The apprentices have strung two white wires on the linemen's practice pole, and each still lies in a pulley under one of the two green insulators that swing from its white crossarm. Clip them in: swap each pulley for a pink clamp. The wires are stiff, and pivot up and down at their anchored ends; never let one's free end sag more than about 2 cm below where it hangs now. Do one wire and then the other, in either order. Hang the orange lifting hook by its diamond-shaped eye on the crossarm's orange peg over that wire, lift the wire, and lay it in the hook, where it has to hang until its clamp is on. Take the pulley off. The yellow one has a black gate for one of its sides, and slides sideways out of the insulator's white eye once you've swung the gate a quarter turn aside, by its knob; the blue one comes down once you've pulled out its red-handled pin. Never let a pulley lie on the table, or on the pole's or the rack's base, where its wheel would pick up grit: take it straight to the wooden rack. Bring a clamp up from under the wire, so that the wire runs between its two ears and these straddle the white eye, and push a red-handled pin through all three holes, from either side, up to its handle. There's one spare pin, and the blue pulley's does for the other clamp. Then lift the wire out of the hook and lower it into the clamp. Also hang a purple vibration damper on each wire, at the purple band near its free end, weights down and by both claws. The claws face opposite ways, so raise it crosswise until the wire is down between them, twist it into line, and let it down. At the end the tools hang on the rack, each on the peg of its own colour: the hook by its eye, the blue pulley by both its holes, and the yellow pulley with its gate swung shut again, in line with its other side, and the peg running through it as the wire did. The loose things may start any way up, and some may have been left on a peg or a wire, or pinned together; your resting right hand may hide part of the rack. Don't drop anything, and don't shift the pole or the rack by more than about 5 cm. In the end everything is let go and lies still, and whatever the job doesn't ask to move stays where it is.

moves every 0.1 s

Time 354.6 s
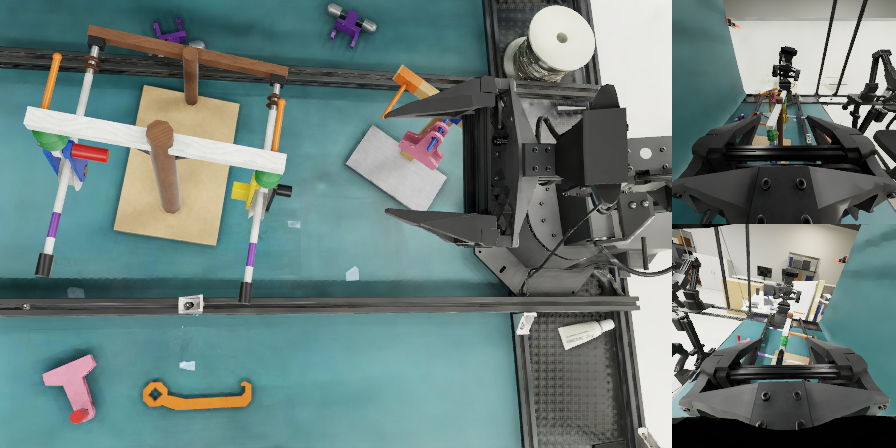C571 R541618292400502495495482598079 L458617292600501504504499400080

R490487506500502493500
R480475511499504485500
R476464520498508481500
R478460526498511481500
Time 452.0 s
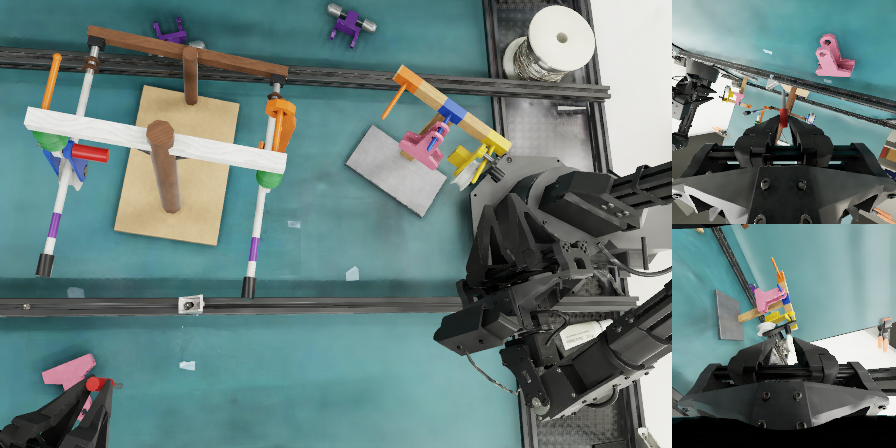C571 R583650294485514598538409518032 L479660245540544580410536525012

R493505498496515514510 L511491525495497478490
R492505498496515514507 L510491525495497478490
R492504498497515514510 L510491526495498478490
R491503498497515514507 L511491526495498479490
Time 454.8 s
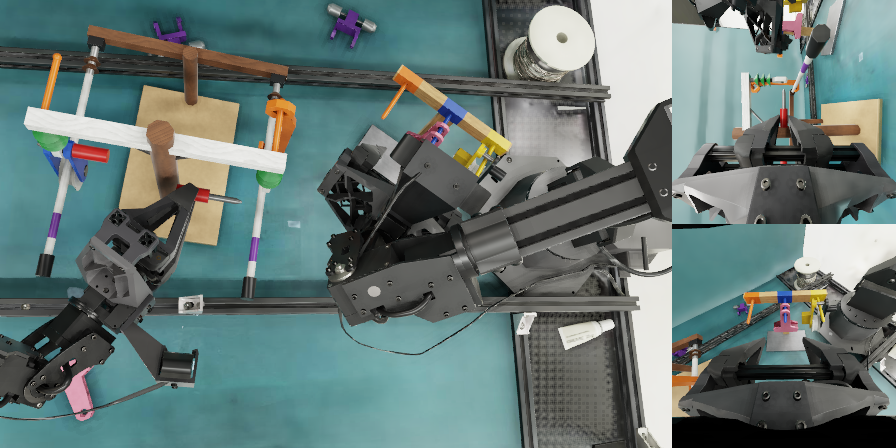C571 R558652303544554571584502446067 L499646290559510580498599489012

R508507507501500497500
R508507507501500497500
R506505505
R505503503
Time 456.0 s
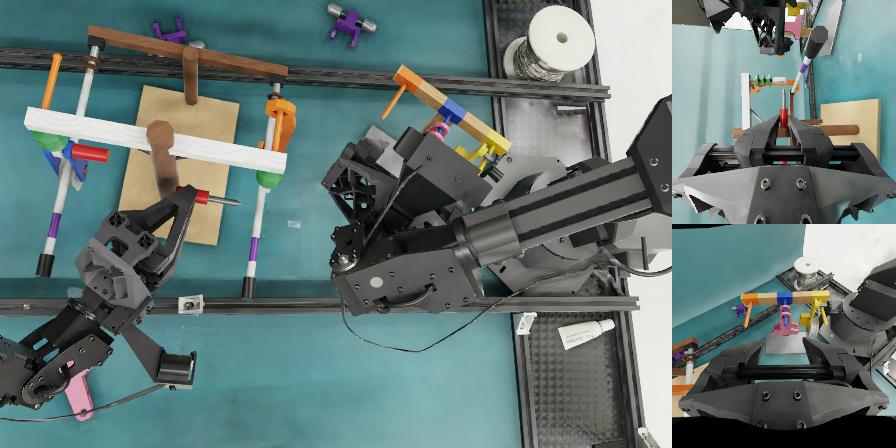C571 R559654305544554571584502446067 L499646289560510580498599489012

R504502501501500497500
R504502501
R503502500
R501502500
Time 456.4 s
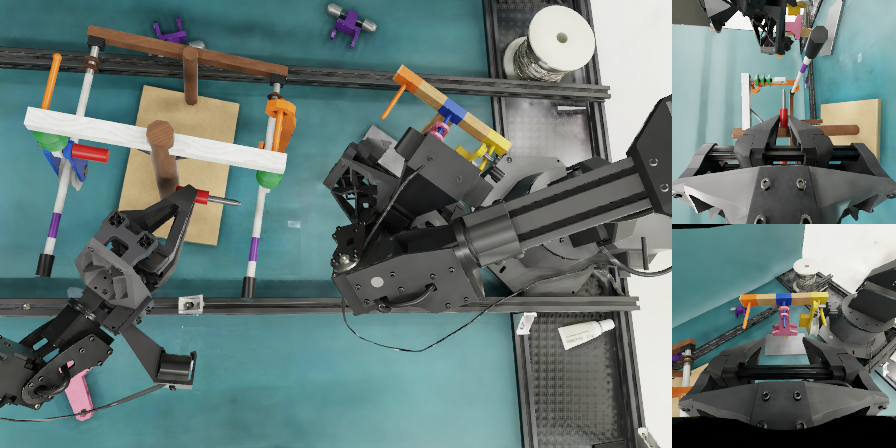C571 R560654306545553572584501446067 L499646289560510580498599489012

hold
hold
hold
hold
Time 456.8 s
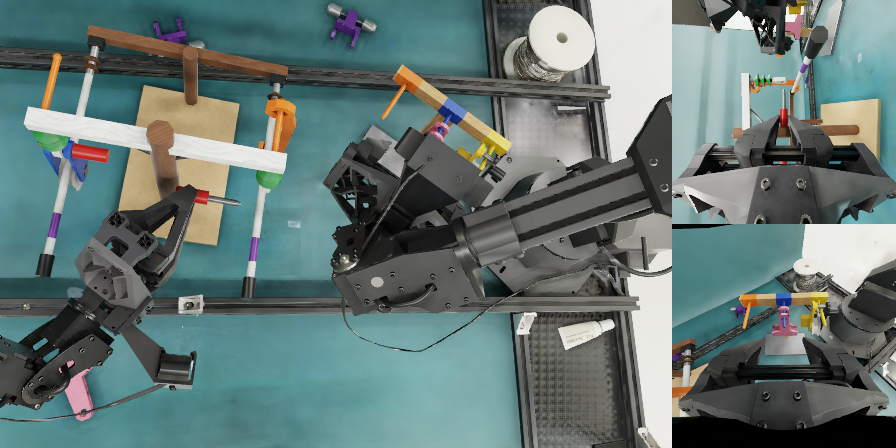C571 R560654306545553572584501446067 L499646289560510580498599489012

hold
hold
hold
hold
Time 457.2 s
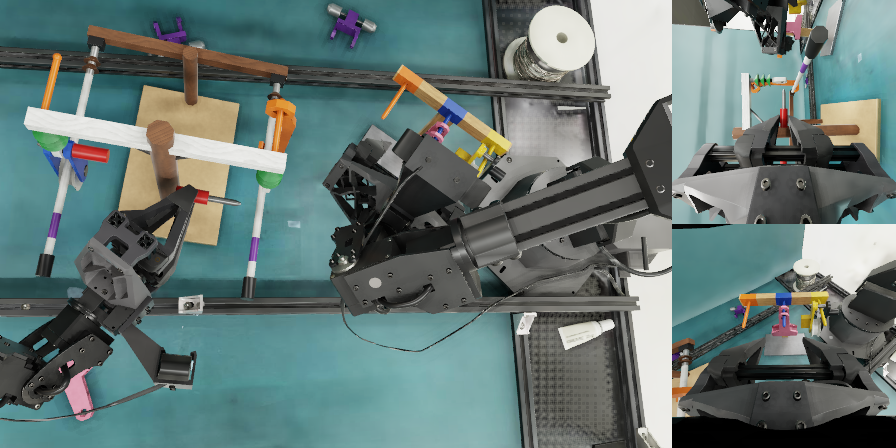C571 R560654306546553572584501446067 L499646289560510580498599489012

hold
hold
hold
hold
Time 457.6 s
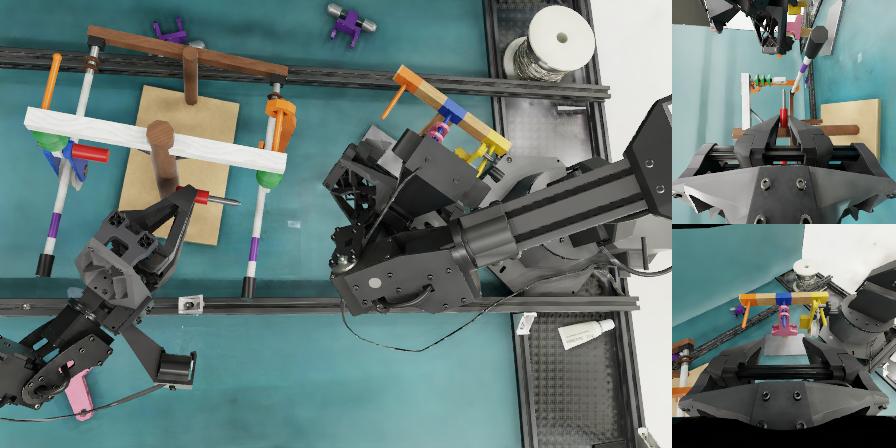C571 R560654306546553572584501446067 L499646289560510580498599489012

hold
hold
hold
hold
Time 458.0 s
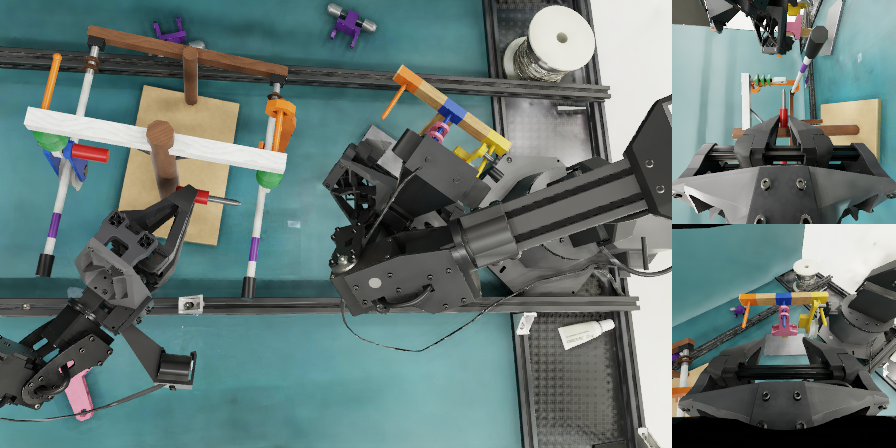C571 R560654306546553572584501446067 L499646289560510580498599489012

hold
hold
hold
hold
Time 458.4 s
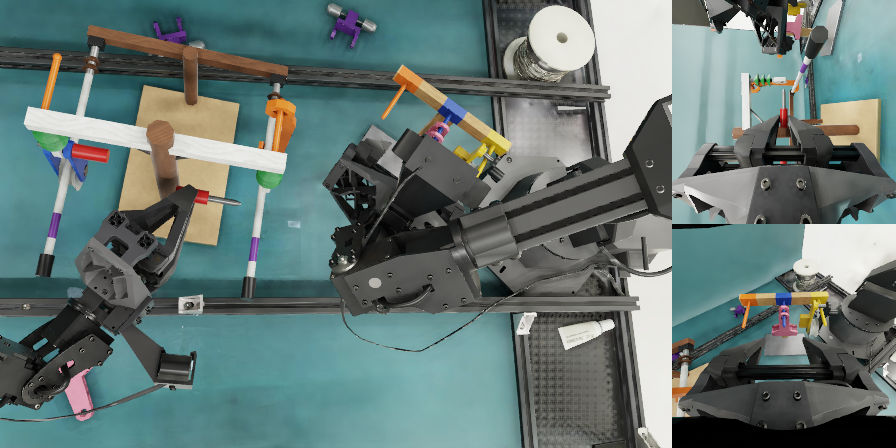C571 R560654306546553572584501446067 L499646289560510580498599489012

hold
hold
hold
hold
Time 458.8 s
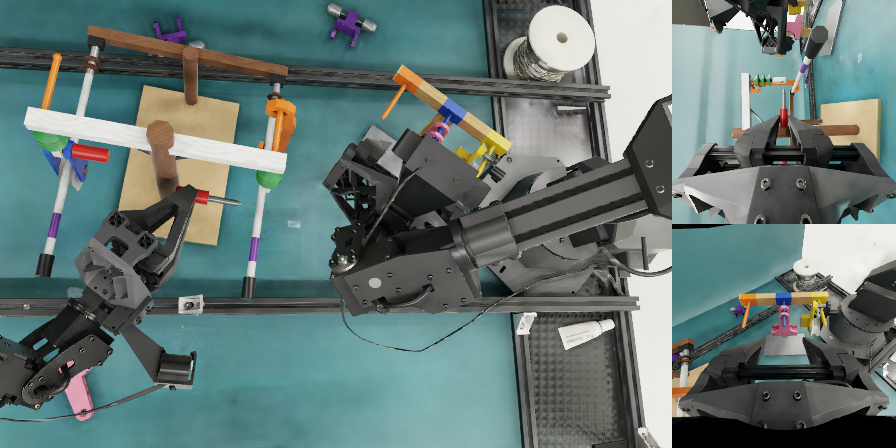C571 R560654306546553572584501446067 L499646289560510580498599489012

hold
hold
hold
hold
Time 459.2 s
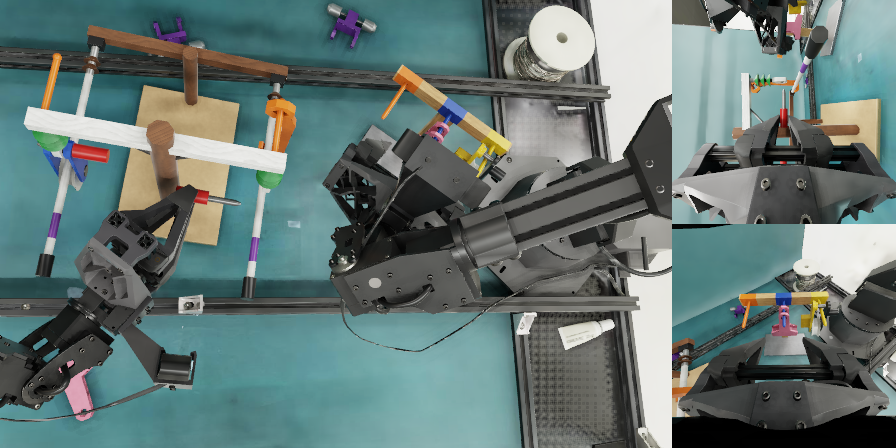C571 R560654306546553572584501446067 L499646289560510580498599489012

hold
hold
hold
hold
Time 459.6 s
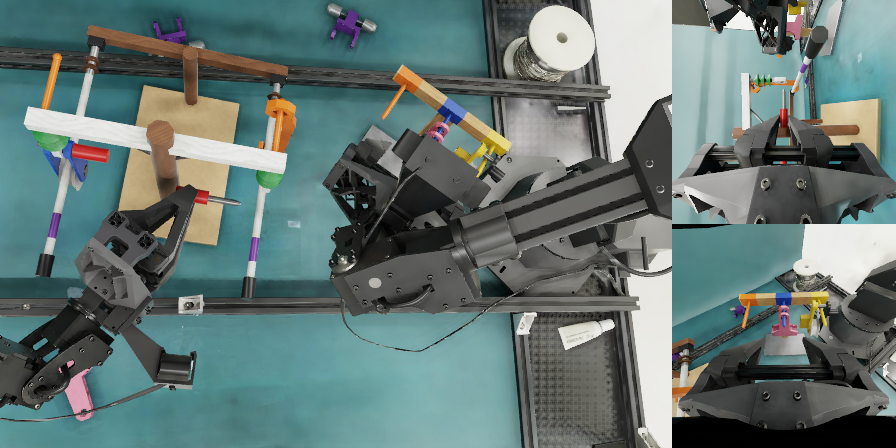C571 R560654306546553572584501446067 L499646289560510580498599489012

hold
hold
hold
hold
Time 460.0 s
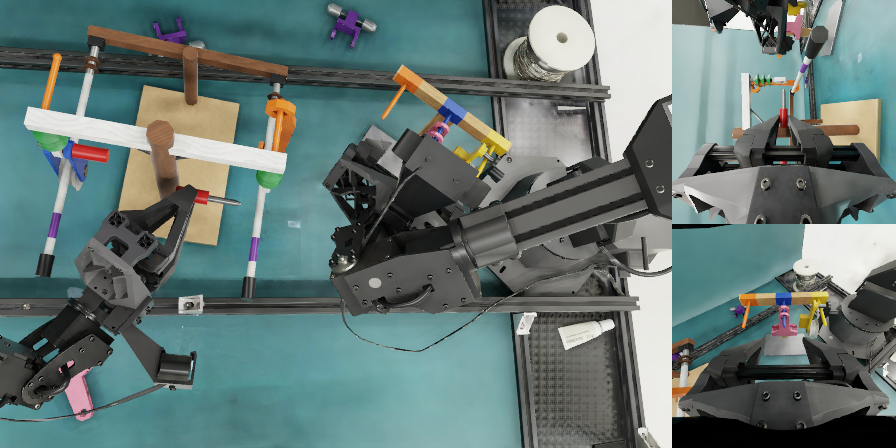C571 R560654306546553572584501446067 L499646289560510580498599489012

hold
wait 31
R504503505
R506507509
R508508511
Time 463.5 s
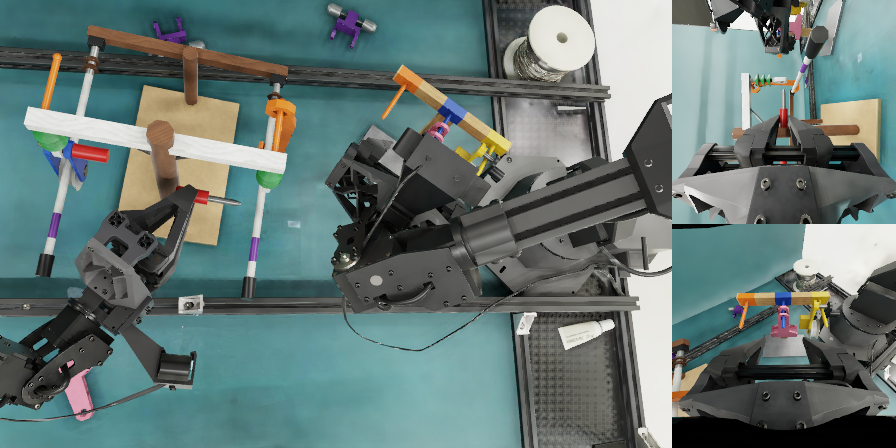C571 R562656307546552572584500446067 L499646289560510580498599489012

R506505510
R505503508
R505503508
R504503507
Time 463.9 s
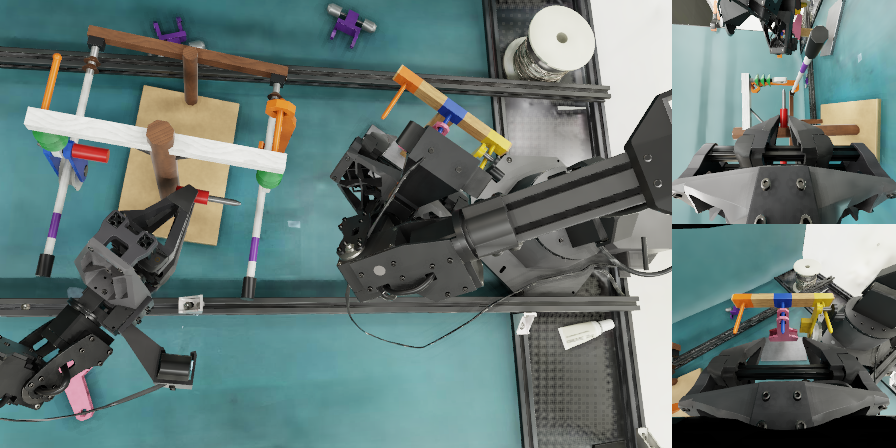C571 R563658309546552572584499446067 L499646289560510580498599489012

R504502507
R504502507
R504502507
R503500505
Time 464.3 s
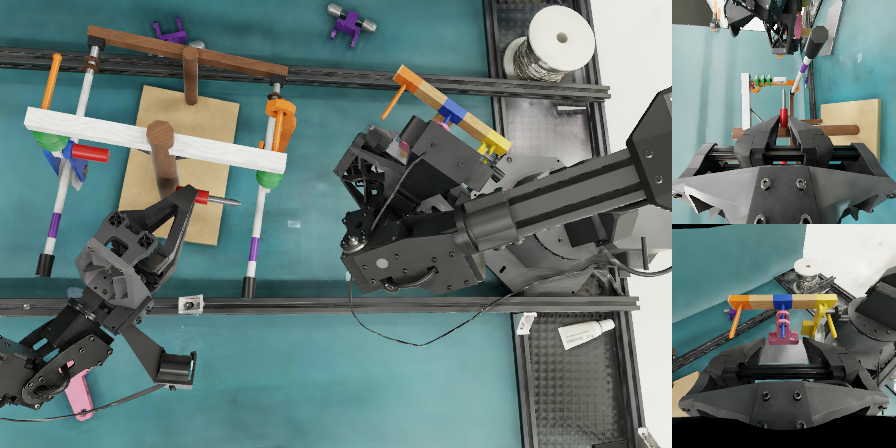C571 R564659311546552572584499446067 L499646289560510580498599489012

R501499503
R501498502
R501499502
R501499502
R501499502
R501498502
R500498501
R501498501
R501498501
R501498501
R500498501
R501498501
hold
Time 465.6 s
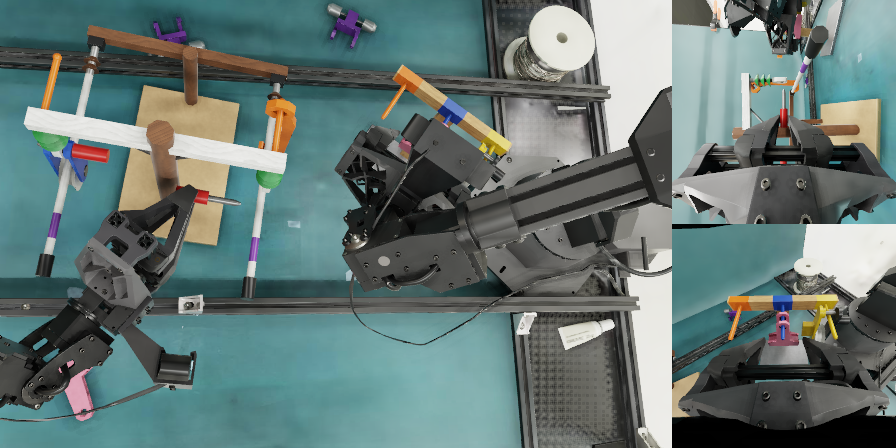C571 R565659312546553572584500446067 L499646289560510580498599489012

hold
hold
hold
hold
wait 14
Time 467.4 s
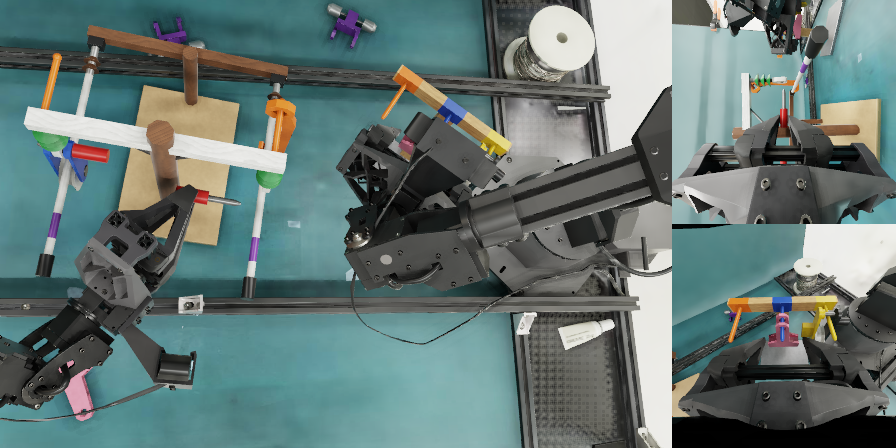C571 R565659312546553572584500446067 L499646289560510580498599489012

R499500500499500500474
R500500500499501500474
R500500500499501500484
R500500500499500500488
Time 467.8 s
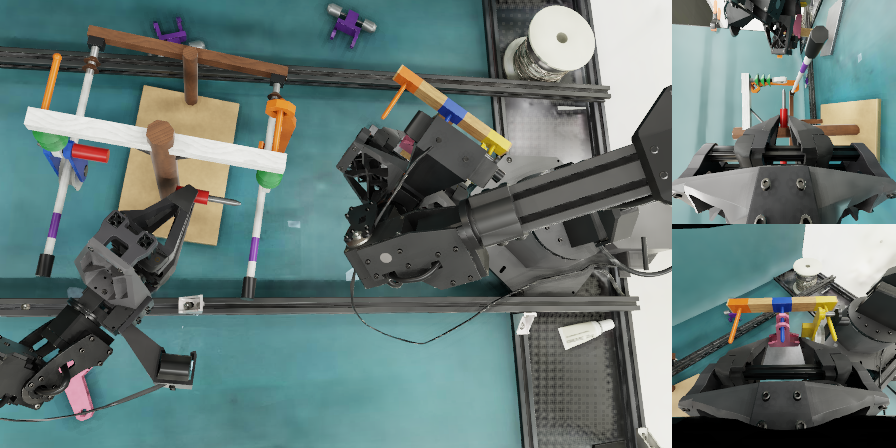C571 R565659312546553571584500446053 L499646289560510580498599489012

R499500499499500500488
R499500499499500500488
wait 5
R499499499
R497498497
R495498494
R495499494
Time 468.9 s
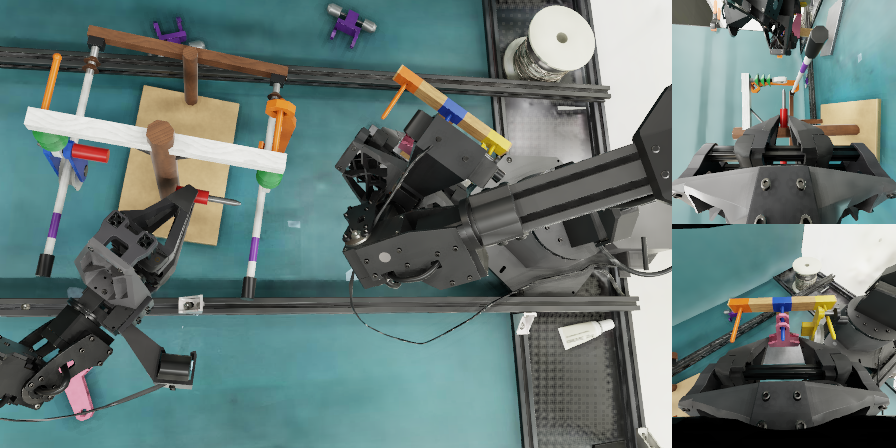C571 R564658311546554570583500445053 L499646289560510580498599489012

R495499493
R495500492
R495500492
R495501492
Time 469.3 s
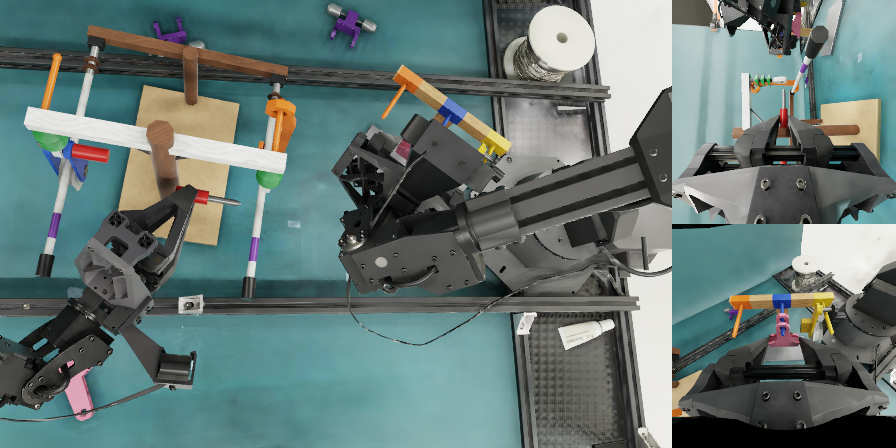C571 R563658310547554570583500445053 L499646289560510580498599489012

R494500491
R494500492
R494500492
R495500492
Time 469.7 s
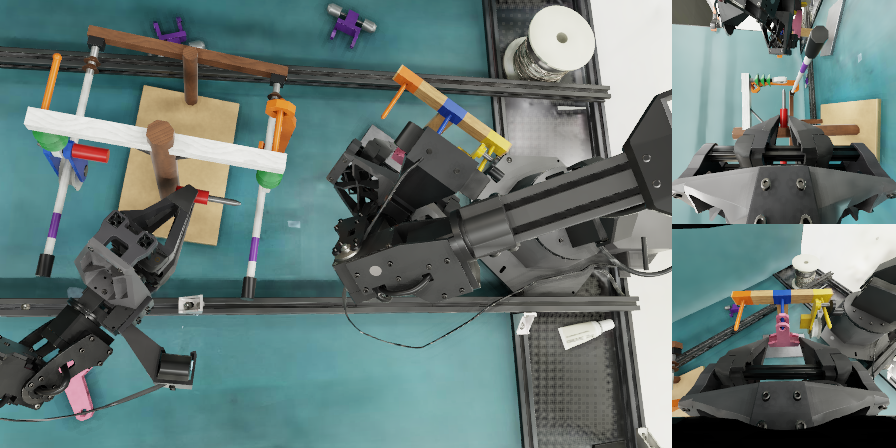C571 R562658307547554570583500445053 L499646289560510580498599489012

R495500492
R495501491
R494501491
R495501492
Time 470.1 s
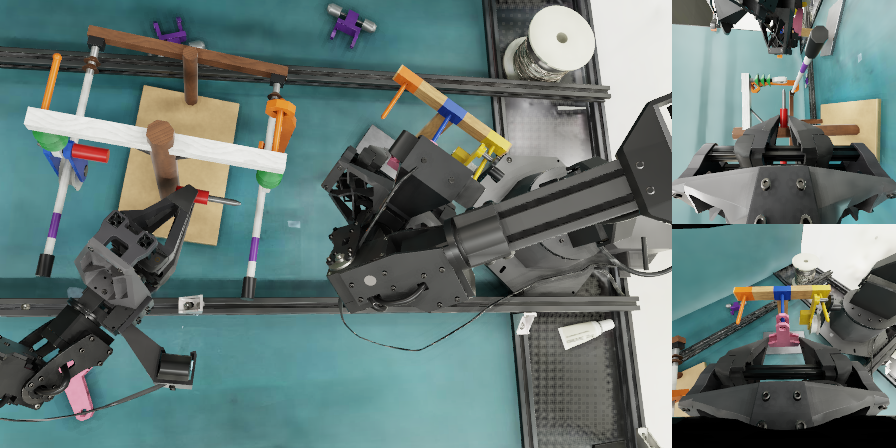C571 R560658305546554570584500445053 L499646289560510580498599489012

R495501492
R495500491
R495501491
R497501494
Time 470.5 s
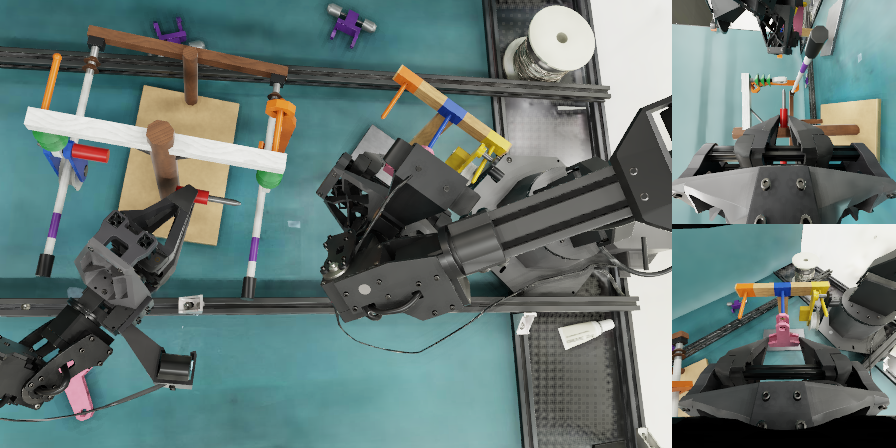C571 R559657303546554570584500445053 L499646289560510580498599489012

R498501496
R499501497
R498502497
R498502497
R499501497
R499501497
R499501497
R499501497
R499501497
R499501498
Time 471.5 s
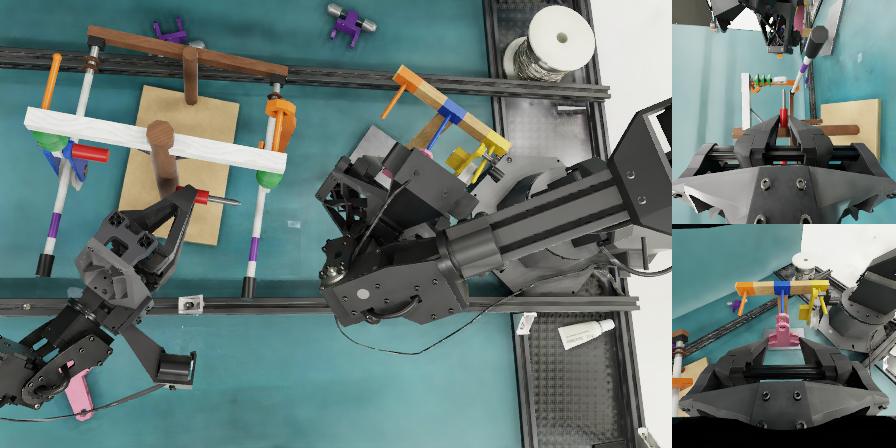C571 R559658303546554571584500445053 L499646289560510580498599489012

hold
hold
hold
R494503497501495500490
R489506495502490500490
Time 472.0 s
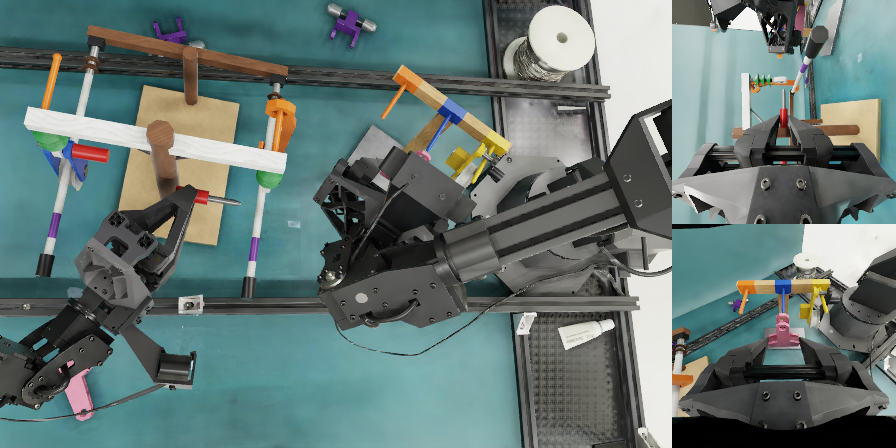C571 R558658302544553572585500447053 L499646289560510580498599489012

R484509495502483501490
R482510497501479501490
R483510500501477501490
R484510503502477500490
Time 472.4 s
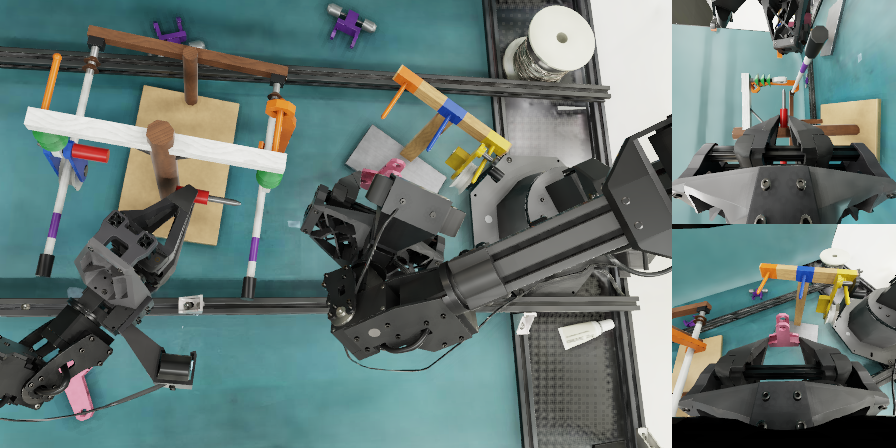C571 R551661301525553581595503469053 L499646289560510580498599489012

R485509505503477501490
R485509506502477501490
R485508506502476501490
R485506506501476501490
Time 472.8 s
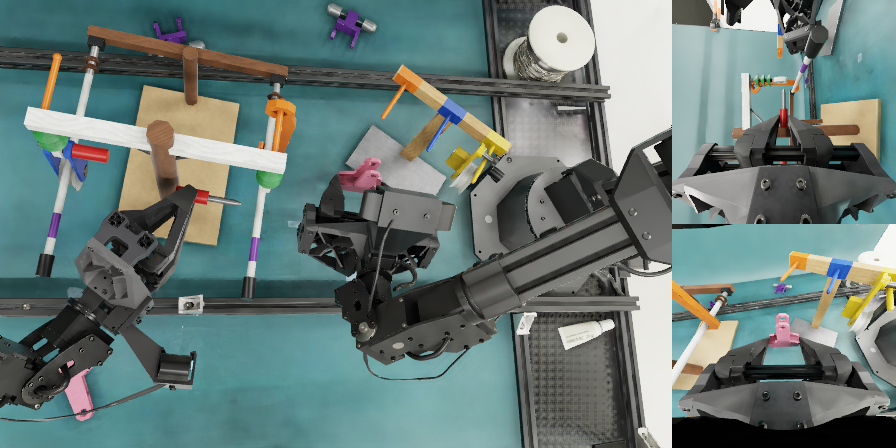C571 R546665302501550586600505496053 L499646289560510580498599489012

R485506505501476502490
R486507504501477502490
R486508502501476501490
R486508501501476501490
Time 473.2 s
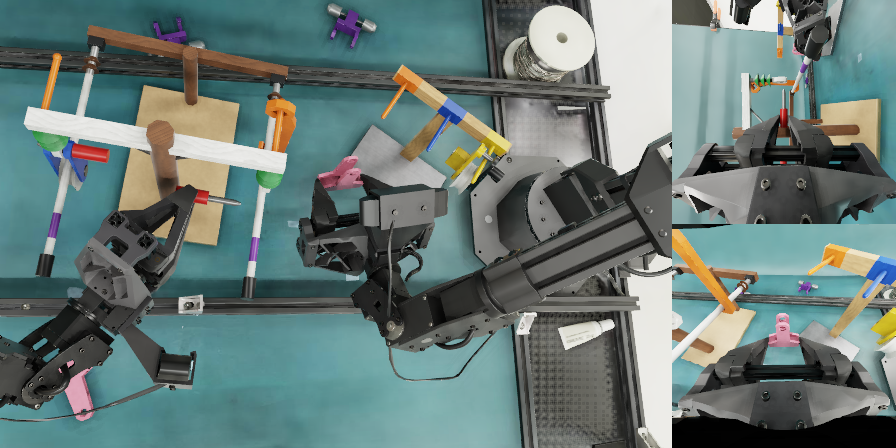C571 R541668303477549584597506523053 L499646289560510580498599489012

R486508501501477501490
R486508500501477502490
R487508500501477501490
R487507500501477501490
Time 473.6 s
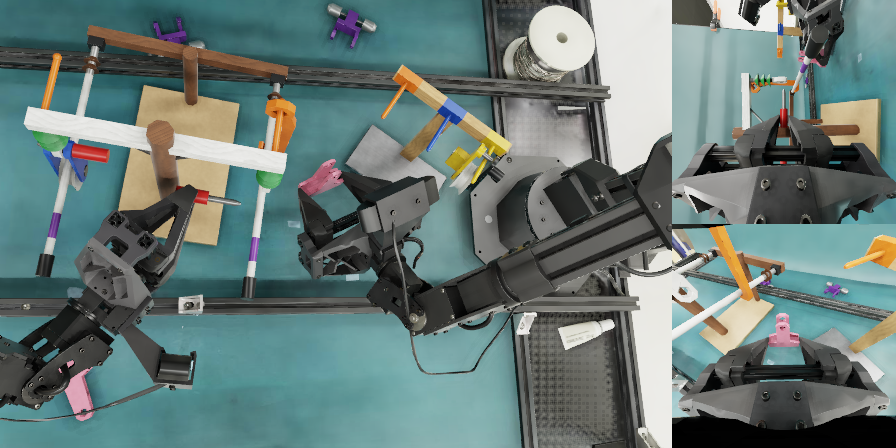C571 R535671303454548575587507549053 L499646289560510580498599489012

R487506500501477501490
R488506502502478501490
R488505502502478501490
R490505502502478501490
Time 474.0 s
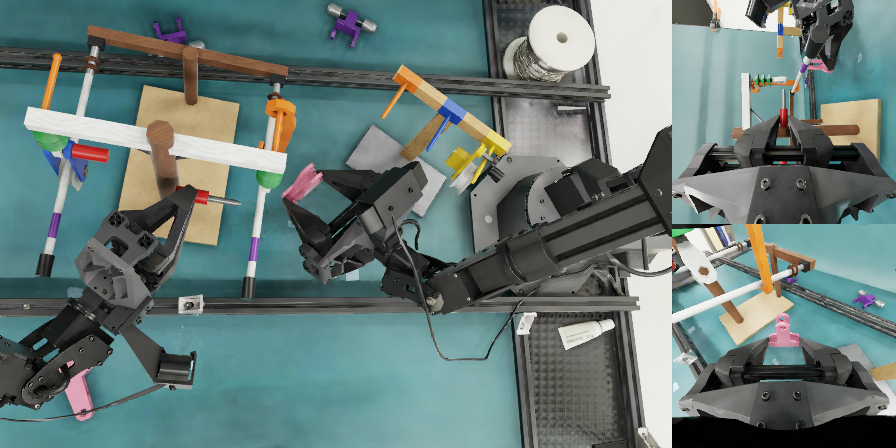C571 R530674302434546560570508571053 L499646289560510580498599489012

R491505500502477500490
R492504499502477499490
R492504496502478499490
R493504494502478498490
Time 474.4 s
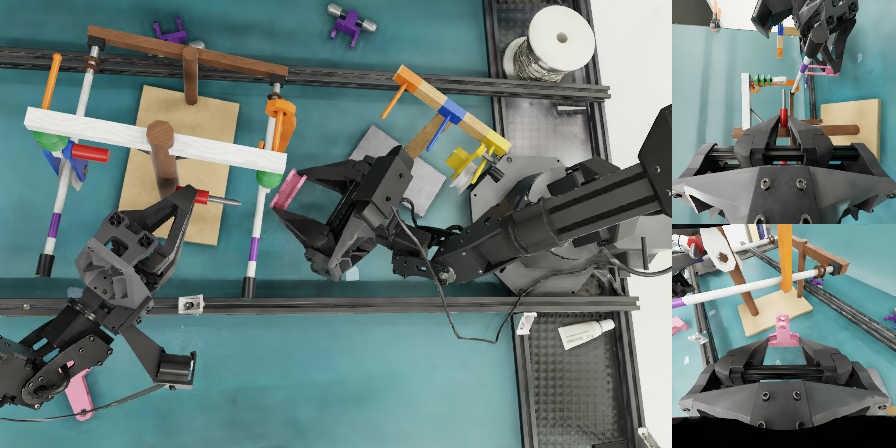C571 R526675300420545540548507587053 L499646289560510580498599489012

R494503491502477498490
R494501490503478498490
R494500489504478497490
R494500487504478497490
